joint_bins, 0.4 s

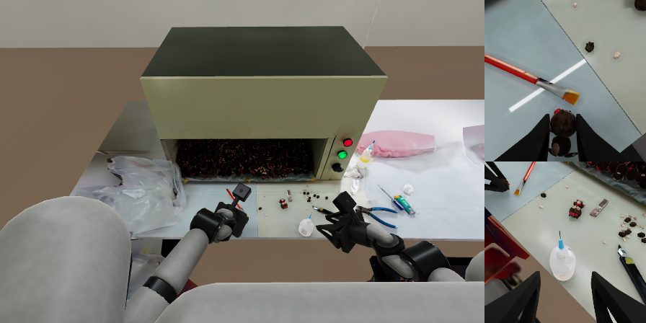R joints 35 51 4 -129 16 19 -29, 412 -176 100, 58 56 -59, 68 -73 -2, 44. L joints 12 23 -24 -106 -1 44 -12, 474 68 28, 51 -34 -79, -56 -83 0, 23. Torso joints 720. Base. Camera 66 57 717, 69 0 -72, 0 -100 -1

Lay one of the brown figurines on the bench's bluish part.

127 128 123 137 122 115 122 123 128 125 127 135 126 123 129 48 128 128 128 128
